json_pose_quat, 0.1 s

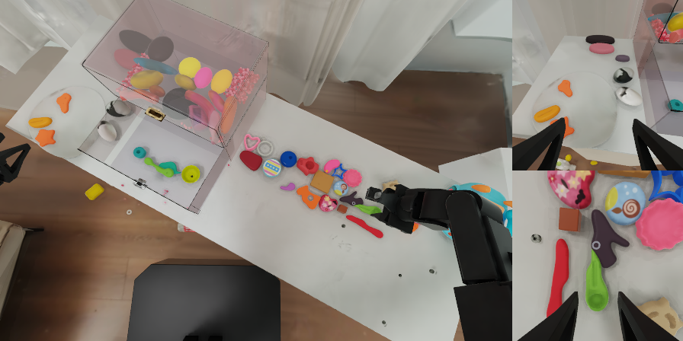R 401 -518 40, 9 24 -97, 94 -33 0, 39. L 522 373 163, 83 -31 -46, -35 -94 0, 68. Camera 339 -188 686, 24 0 -97, 2 -100 1
{"right": {"position": [0.401, -0.518, 0.040], "rotation": [0.073, -0.810, -0.572, -0.106], "gripper": 0.039}, "left": {"position": [0.522, 0.373, 0.163], "rotation": [0.093, 0.841, -0.151, 0.512], "gripper": 0.068}}

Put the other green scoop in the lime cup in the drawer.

{"right": {"position": [0.401, -0.515, 0.031], "rotation": [0.073, -0.810, -0.573, -0.102], "gripper": 0.040}, "left": {"rotation": [0.093, 0.841, -0.151, 0.511], "gripper": 0.069}}
